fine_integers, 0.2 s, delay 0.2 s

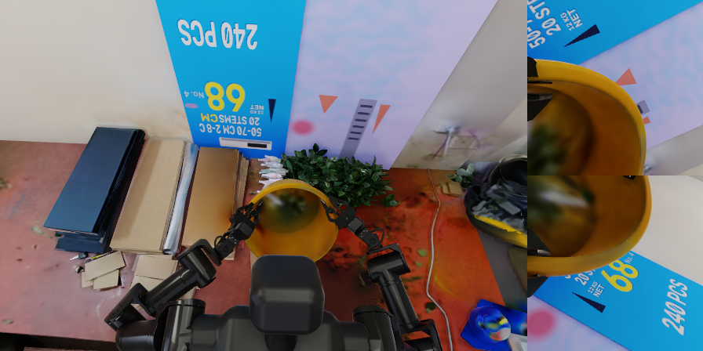R 484 -176 357, 72 70 0, 63 -64 44, 13. L 457 74 361, 86 -51 -1, -46 -77 -45, 9. Camera -82 46 1350, 56 1 -83, 4 -100 2
48392,-17601,35747,-16973,-11962,-20523,1253,45689,7440,36100,19210,-10542,21782,871

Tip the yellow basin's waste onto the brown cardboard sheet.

48442,-23198,34947,-18593,-11570,-18492,0,46082,2072,35178,20504,-9984,19436,0
